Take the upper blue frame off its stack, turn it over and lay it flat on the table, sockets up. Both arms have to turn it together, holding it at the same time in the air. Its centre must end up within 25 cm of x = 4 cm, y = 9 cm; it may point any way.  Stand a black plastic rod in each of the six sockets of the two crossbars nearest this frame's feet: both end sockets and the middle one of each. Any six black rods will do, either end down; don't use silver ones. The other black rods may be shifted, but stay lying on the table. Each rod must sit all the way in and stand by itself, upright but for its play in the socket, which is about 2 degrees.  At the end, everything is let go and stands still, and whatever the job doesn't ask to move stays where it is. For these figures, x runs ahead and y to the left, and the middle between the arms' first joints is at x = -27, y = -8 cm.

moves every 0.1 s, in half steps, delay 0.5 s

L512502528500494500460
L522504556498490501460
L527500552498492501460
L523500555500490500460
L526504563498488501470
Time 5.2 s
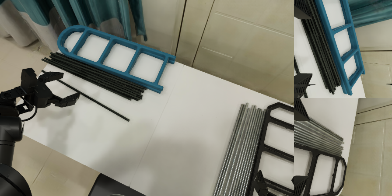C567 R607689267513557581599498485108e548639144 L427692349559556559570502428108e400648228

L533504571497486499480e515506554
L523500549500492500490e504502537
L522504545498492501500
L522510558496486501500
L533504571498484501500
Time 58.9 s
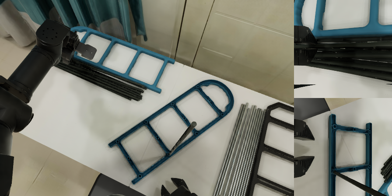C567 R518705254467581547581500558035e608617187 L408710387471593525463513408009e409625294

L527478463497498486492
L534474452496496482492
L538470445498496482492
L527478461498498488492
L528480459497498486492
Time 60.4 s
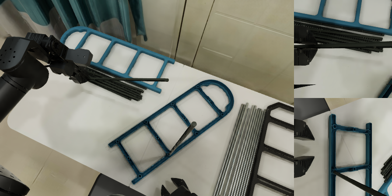C567 R518705254467581547581500558035e608617187 L437688350519597514478518404009e385629268

L524484454497500486492e489502463
L524484454495502485492e490500465
L528480446494504483492
L535480435493504479492
L524486454495504485492
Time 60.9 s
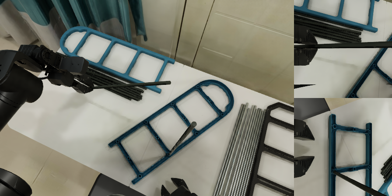C567 R518705254467581547581500558035e608617187 L445683337534593511481518403009e382632258

L524486454495504485492
L531482443492506482492e496500463
L536484433491508480492e496500459
L520488455495506487492
L524490454493506486492
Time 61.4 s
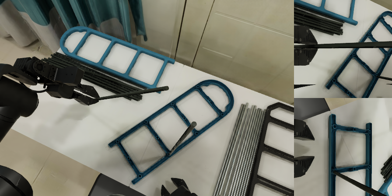C567 R518705254467581547581500558035e608617187 L452679324548587506482516403009e382634247

L531486443490508482492
L536486433486510479492
L522490459491506486492e494492483
L522492459491506486492e492490484
L529490443490508482492
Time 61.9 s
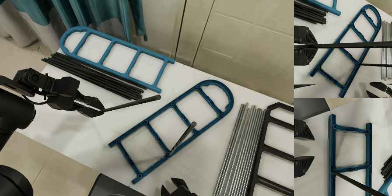C567 R518705254467581547581500558035e608617187 L459675311561579498479513403009e382636239

L538490432486510479492
L540492431486510479492
L538494434486508479492
L538494432484508478492e506500468
L523498456489504487492e497494484
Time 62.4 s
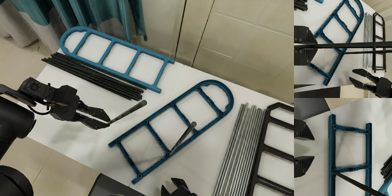C567 R518705254467581547581500558035e608617187 L466672300570570488475509404009e383636234

L522502459492502488492
L532498445492504484492
L540500433489504481492
L524500458492502488492
L527502461
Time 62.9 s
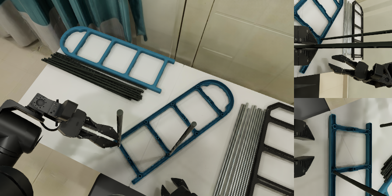C567 R518705254467581547581500558035e608617187 L476670283581552474469502405009e386638225

L538502451
L536500452
L530504458
L527508463
L521504469
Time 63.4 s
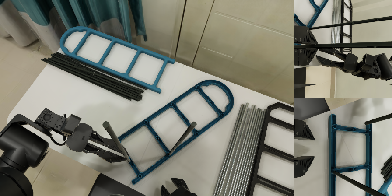C567 R518705254467581547581500558035e608617187 L483670272586541470467500406009e389638218

L511510483
L507518491
L504522494
L504518499
L503516501
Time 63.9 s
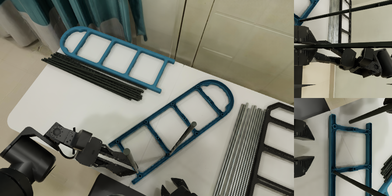C567 R518705254467581547581500558035e608617187 L490672262586541470467500406009e390637213

L503514501
L502510499
L503510501
L501512502
L501510502
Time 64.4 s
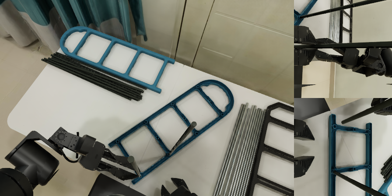C567 R518705254467581547581500558035e608617187 L492676260586541469467500406009e391637212

hold
hold
hold
hold
hold
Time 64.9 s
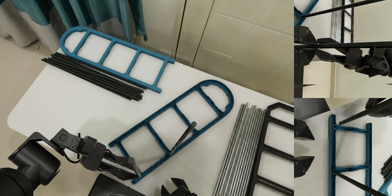C567 R518705254467581547581500558035e608617187 L491680260586541469467500406009e392638212

hold
L502504499
L500510500
L499510498
L499510498
L499512498
L498510501
L500510500
L500512500
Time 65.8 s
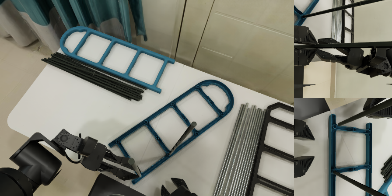C567 R518705254467581547581500558035e608617187 L492681260586541470467500406009e392638213

L500510500
L500512500
L500514500
L500510500
L498508501
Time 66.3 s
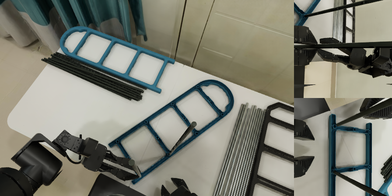C567 R518705254467581547581500558035e608617187 L492683260586541470467500406009e392639213

L498510501
L500510500
L500508500
L500508500
L500510500
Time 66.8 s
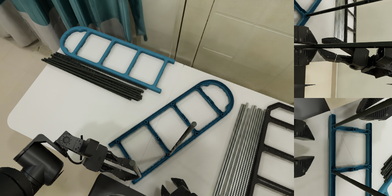C567 R518705254467581547581500558035e608617187 L492686260586541470467500406009e393639213

L500512500
L500514500
L500512500
L500512500
L500514500
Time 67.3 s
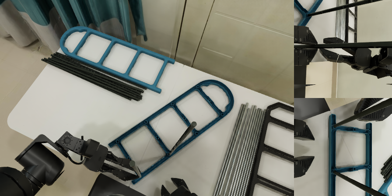C567 R518705254467581547581500558035e608617187 L492688260586541470467500406009e394640214

L500512500
L500510500
L498508501
L498506501
hold
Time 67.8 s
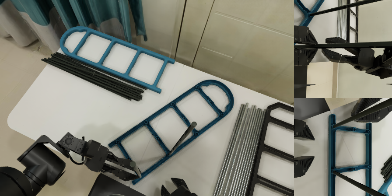C567 R518705254467581547581500558035e608617187 L492691260586541470467500406009e394641214

hold
hold
L498500501500500500514
L496500501500500500509
L478500510500500500507
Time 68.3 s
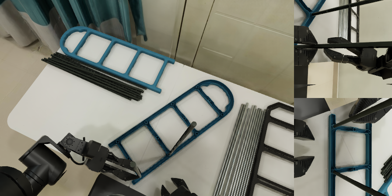C567 R518705254467581547581500558035e608617187 L492693260586541470467500406009e395641215

L459502516
L443506532503500509500
L440506540505500515500
L442500546508500516500
L447502548512502517500
L448502552515502518500
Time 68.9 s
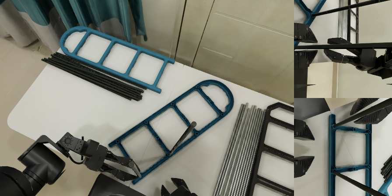C567 R518705254467581547581500558035e608617187 L490692262587540470467500406017e394641216

L448500558517502519500
L465498540511502513500
L468498541512502511500
L460502550517502513500
L452502563521502518500
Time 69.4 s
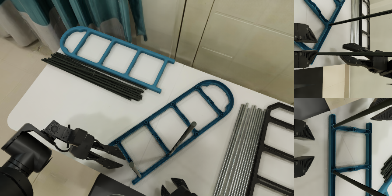C567 R518705254467581547581500558035e608617187 L476694272581552473466503406017e388638220

L471500540512500511500
L474498541514500510500
L465500552519500512500
L457498566522500516500
L456500564520500516500
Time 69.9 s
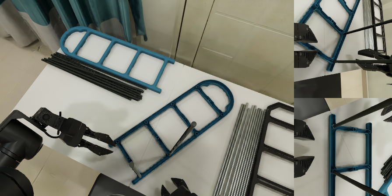C567 R518705254467581547581500558035e608617187 L466694284573565480464511407017e384636226

L457500566520500516500
L456500568520498516500
L473500543514498510500
L472500541511498509500
L465502552513498514500
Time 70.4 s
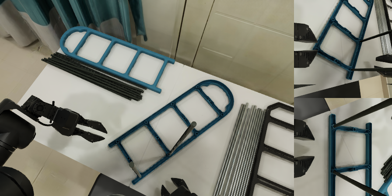C567 R518705254467581547581500558035e608617187 L459695295566574489463520409017e382634230

L458500568517496518500
L473498545510496511500
L471500546506494513500
L465502557508494518500
L459500565509494520500e504500535
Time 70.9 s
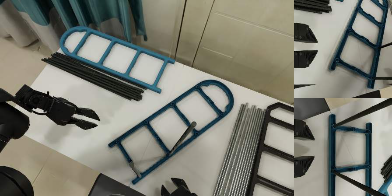C567 R518705254467581547581500558035e608617187 L450695308557582501461528412017e380633234

L474500541506496513500e505504521
L476500542503494514500
L466504554503492520500
L462500566504492524500
L476500540501496515500
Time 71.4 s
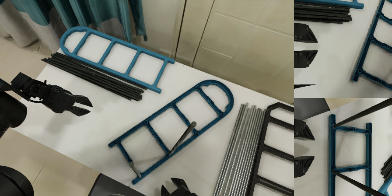C567 R518705254467581547581500558035e608617187 L440696324543589512460531414017e379631242

L478500541499496515500
L465506552497492522500
L463502564500490523500
L464504561498492524500
L462504562497492527500
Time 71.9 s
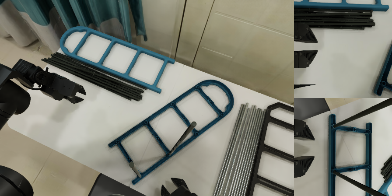C567 R518705254467581547581500558035e608617187 L432696336528594518461528413017e379630251

L466502560498492524500
L468504560498494524500
L463506564497494527500
L465504563498494526500
L468508562500494523500
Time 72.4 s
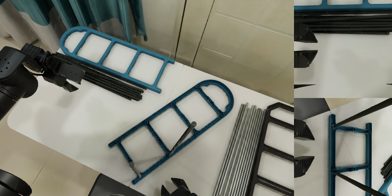C567 R518705254467581547581500558035e608617187 L425698348511598518462520410017e381628263

L468512562500494523500
L465512563500496523500
L480506541499498515500
L483514536501498510500
L479522537502498512500
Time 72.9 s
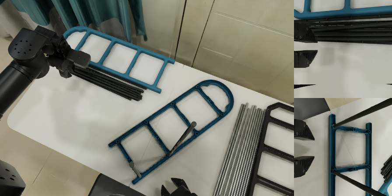C567 R518705254467581547581500558035e608617187 L414700365484597516464509407017e391626280

L478524533502498512500
L485518529503498508500
L484514522500498506500
L491508511
L498510505
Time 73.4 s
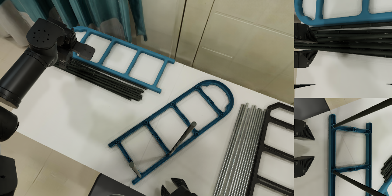C567 R518705254467581547581500558035e608617187 L408702377470594516465505407017e401626289

L497516503
L498516501
L498514501
L499514503
L498514501
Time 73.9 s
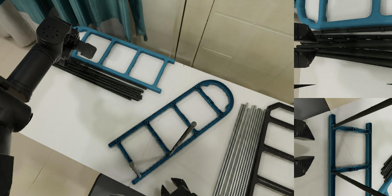C567 R518705254467581547581500558035e608617187 L405707384463591517465503406017e410625295

L496512501
L498506501
hold
hold
hold
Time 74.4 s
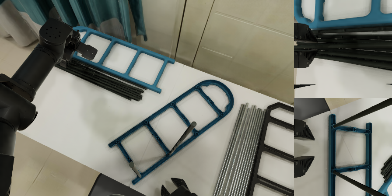C567 R518705254467581547581500558035e608617187 L404711384463591517465503406017e413625296

L500502500
L501504502
L501510502
L500514500
L499512498
L500510500
L500510500
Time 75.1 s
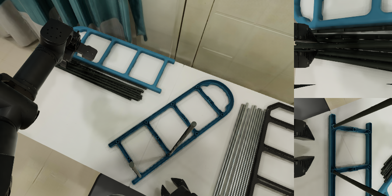C567 R518705254467581547581500558035e608617187 L404712384463591517465503406017e414625297

L500512500
L497512499
L500506500
hold
hold
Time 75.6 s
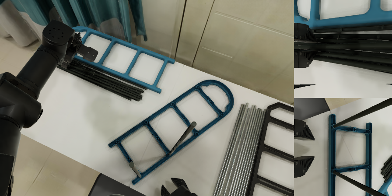C567 R518705254467581547581500558035e608617187 L404715385463591517465503406017e416625298

hold
L500500500502500499484
L500500500502500499484
L497502497500500500489
L494502496498500501492
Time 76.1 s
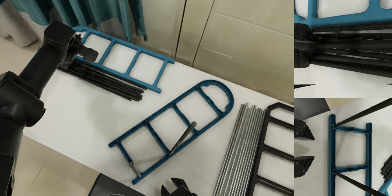C567 R518705254467581547581500558035e608617187 L404716385463591517466503406017e418624299

L494502496498500501492
L495502498501500502492
L497502497
L494502496
L494502496
